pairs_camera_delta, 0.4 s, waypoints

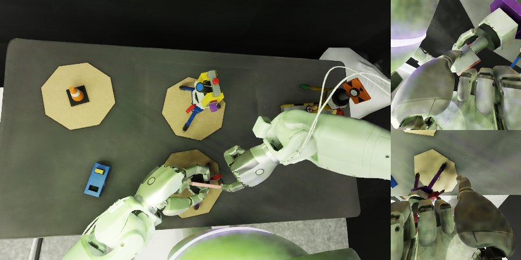R 97 107 730, -48 3 88, 72 -56 41, 70, tips -60 -49 202, -59 -133 201, -29 -73 101, -9 -77 96, 11 -85 87. L 28 132 635, 85 10 52, 0 -98 19, 12, tips -41 86 191, -42 106 192, -23 80 98, -2 81 92, 15 86 84. Camera 857, 19 -16 -97

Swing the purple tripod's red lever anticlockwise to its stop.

R: position x=-2 y=-7 z=+0 rotation rx=-0.6 ry=+0.1 rz=+0.4 grip=-1 thumb thumb_x=+0 thumb_y=+0 thumb_z=+0 index index_x=+0 index_y=+0 index_z=+0 | L: position x=-3 y=+2 z=+7 rotation rx=-1.1 ry=-1.4 rz=+0.0 grip=-12 thumb thumb_x=+0 thumb_y=+0 thumb_z=+0 index index_x=+0 index_y=+0 index_z=+0 ring ring_x=+0 ring_y=+0 ring_z=+0
